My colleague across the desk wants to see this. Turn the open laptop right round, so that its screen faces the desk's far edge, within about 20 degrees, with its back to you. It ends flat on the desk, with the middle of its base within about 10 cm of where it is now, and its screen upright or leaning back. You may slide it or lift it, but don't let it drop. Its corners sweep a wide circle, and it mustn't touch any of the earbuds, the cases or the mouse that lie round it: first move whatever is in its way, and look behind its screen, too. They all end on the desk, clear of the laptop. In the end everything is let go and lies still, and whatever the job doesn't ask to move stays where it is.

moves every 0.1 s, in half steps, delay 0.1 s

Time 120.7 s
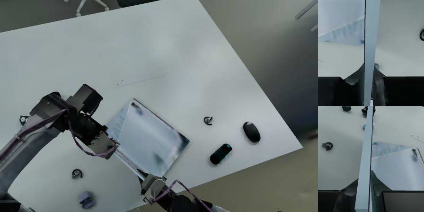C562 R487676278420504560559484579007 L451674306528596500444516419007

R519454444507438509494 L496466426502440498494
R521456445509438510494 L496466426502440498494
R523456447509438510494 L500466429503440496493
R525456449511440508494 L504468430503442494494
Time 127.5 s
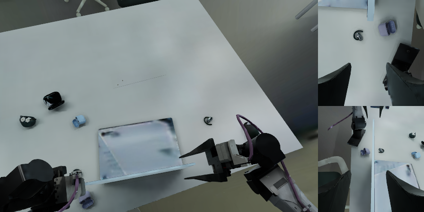C562 R522643274402499480480488597055 L433664263534590527524519405056

R501476504508500503500 L485496491496506497500
R499486504 L484494489496506497500
R500494502 L488496490496506497500
L495496491498506498500
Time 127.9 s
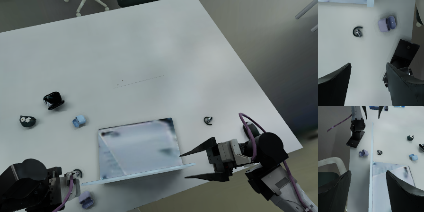C562 R522640274402499479480485597055 L430664262534590526524518405056

L499496494498508498500
L501498494496506497500
L501498494496506497500
L501498494496506497500
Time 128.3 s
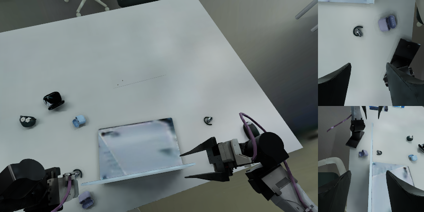C562 R522640274402498479480485597055 L430663262534590526523518405056

L501498494
L501496496
L500496498
hold
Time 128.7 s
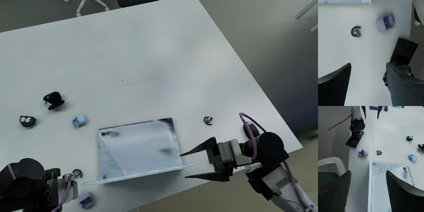C562 R522640275402499479480484597055 L430663261535591524521517404056

L502496500
L502496500
hold
hold
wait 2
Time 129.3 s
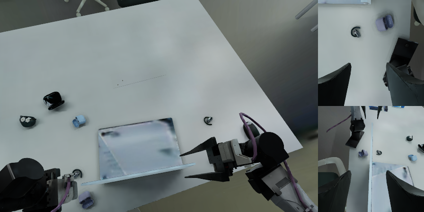C562 R522640275402499479480484597055 L430663261536590523521517404056

hold
hold
hold
hold
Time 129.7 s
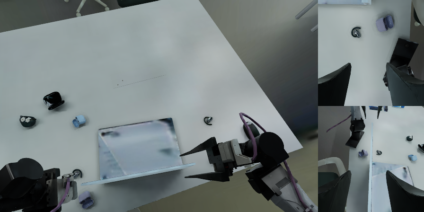C562 R522640275402499479480484597055 L430663261536590524521517404056

hold
hold
hold
hold
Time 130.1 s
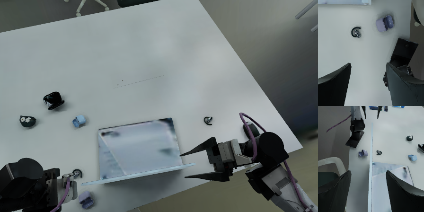C562 R522640275402499479480484597055 L430663261536590524521517404056

hold
hold
hold
hold
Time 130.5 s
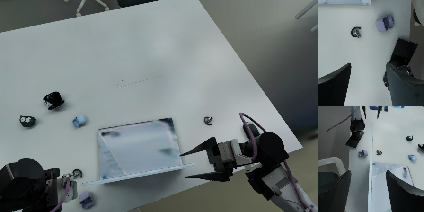C562 R522640275402499479480484597055 L430663261536590524521517404056

done
